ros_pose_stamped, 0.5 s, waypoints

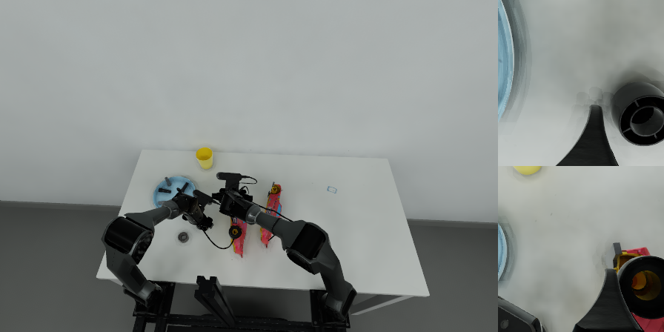R 350 49 135, 58 3 -81, -1 -100 -4, 45. L 275 182 26, 10 -5 -99, -45 -89 0, 62. Camera -134 -39 1023, 57 3 -82, 5 -100 -1
right_pose: {position: {x: 0.3497, y: 0.0488, z: 0.1352}, orientation: {x: -0.952, y: 0.009, z: -0.306, w: 0.018}}
right_gripper: {position: 0.0453}
left_pose: {position: {x: 0.2750, y: 0.1822, z: 0.0256}, orientation: {x: 0.971, y: -0.231, z: 0.055, w: 0.011}}
left_gripper: {position: 0.0619}

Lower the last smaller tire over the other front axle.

right_pose: {position: {x: 0.3508, y: 0.0499, z: 0.1308}, orientation: {x: -0.952, y: 0.008, z: -0.304, w: 0.016}}
right_gripper: {position: 0.0337}
left_pose: {position: {x: 0.2752, y: 0.1821, z: 0.0247}, orientation: {x: 0.972, y: -0.230, z: 0.054, w: 0.013}}
left_gripper: {position: 0.0625}
